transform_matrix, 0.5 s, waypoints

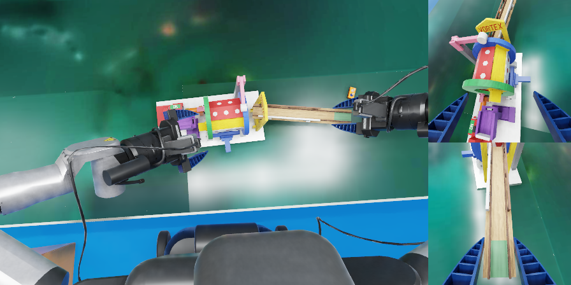R 380 -352 138, 16 64 -75, 98 -16 8, 45. L 345 55 187, 32 -71 -63, -95 -19 -26, 102. Camera 184 21 1071, 15 -1 -99, -6 -100 0
right matrix: 0.065 0.984 0.164 0.380 0.755 -0.156 0.637 -0.352 0.653 0.083 -0.753 0.138; gripper: 0.045
left matrix: -0.069 -0.946 0.318 0.345 -0.678 -0.189 -0.710 0.055 0.732 -0.264 -0.628 0.187; gripper: 0.102

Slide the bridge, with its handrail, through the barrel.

right matrix: 0.038 0.990 0.138 0.390 0.753 -0.120 0.648 -0.341 0.657 0.079 -0.749 0.137; gripper: 0.000
left matrix: -0.068 -0.946 0.316 0.345 -0.678 -0.189 -0.710 0.055 0.732 -0.263 -0.629 0.187
